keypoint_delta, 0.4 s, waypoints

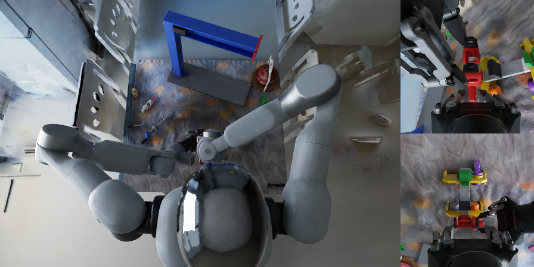R 32 1075 332, -1 91 41, -100 -1 0, 60. L 6 1137 378, 52 60 60, 1 70 -71, 24. Camera 1217, -1 95 31, 100 1 0

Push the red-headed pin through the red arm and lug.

R505468485509498498500502500 L475481480496505499497498505
